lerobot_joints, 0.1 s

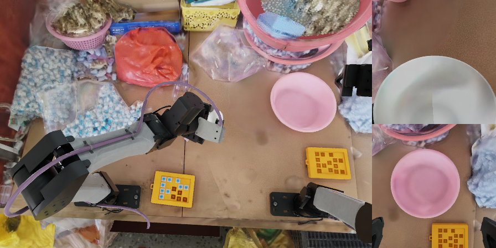R joints -13 75 91 -79 -6 -11, 276 -342 300, 46 0 -89, 1 -100 0, 90. L joints -49 84 40 0 5 60, 240 0 98, 39 -59 -70, -80 16 -58, 69. Camera -30 53 842, 32 2 -95, 5 -100 0
{"right_j1.pos": -12.6, "right_j2.pos": 75.2, "right_j3.pos": 91.0, "right_j4.pos": -79.2, "right_j5.pos": -6.0, "right_j6.pos": -11.4, "right_grip.pos": 100, "left_j1.pos": -49.2, "left_j2.pos": 84.4, "left_j3.pos": 40.0, "left_j4.pos": -0.4, "left_j5.pos": 5.3, "left_j6.pos": 60.2, "left_grip.pos": 77}

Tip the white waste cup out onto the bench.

{"right_j1.pos": -12.6, "right_j2.pos": 75.2, "right_j3.pos": 91.0, "right_j4.pos": -79.2, "right_j5.pos": -6.0, "right_j6.pos": -11.4, "right_grip.pos": 100, "left_j1.pos": -54.4, "left_j2.pos": 89.0, "left_j3.pos": 34.6, "left_j4.pos": 16.5, "left_j5.pos": 16.0, "left_j6.pos": 37.8, "left_grip.pos": 70}
